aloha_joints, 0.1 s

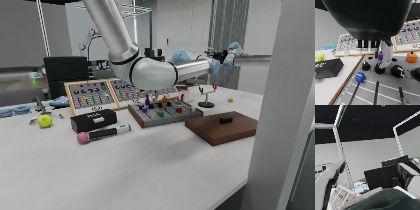R joints 85 -81 83 -190 -81 5, 771 -800 395, 59 71 37, 80 -53 -27, 94, tips 37 78 213, 34 190 206, 11 102 144, -14 105 142, -31 108 141. L joints -16 -169 -59 92 41 59, 524 -3 91, 0 0 -100, 95 31 0, 44, tips -31 94 213, -33 150 214, -14 98 148, 10 103 143, 26 109 141. Camera -361 557 398, 78 -54 -31, -57 -82 0
[-0.278, -2.944, -1.030, 1.601, 0.721, 1.030, 0.46, -0.031, 0.094, 0.213, -0.033, 0.150, 0.214, -0.014, 0.098, 0.148, 0.010, 0.103, 0.143, 0.026, 0.109, 0.141, 1.490, -1.421, 1.457, -3.322, -1.418, 0.079, 1.00, 0.037, 0.078, 0.213, 0.034, 0.190, 0.206, 0.011, 0.102, 0.144, -0.014, 0.105, 0.142, -0.031, 0.108, 0.141]

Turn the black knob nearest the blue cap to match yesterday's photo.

[-0.292, -2.953, -1.006, 1.624, 0.733, 1.067, 0.54, -0.030, 0.094, 0.213, -0.033, 0.149, 0.214, -0.014, 0.098, 0.148, 0.010, 0.103, 0.143, 0.026, 0.109, 0.141, 1.490, -1.421, 1.457, -3.322, -1.418, 0.079, 1.00, 0.037, 0.078, 0.213, 0.034, 0.190, 0.206, 0.011, 0.102, 0.144, -0.014, 0.105, 0.142, -0.031, 0.108, 0.141]
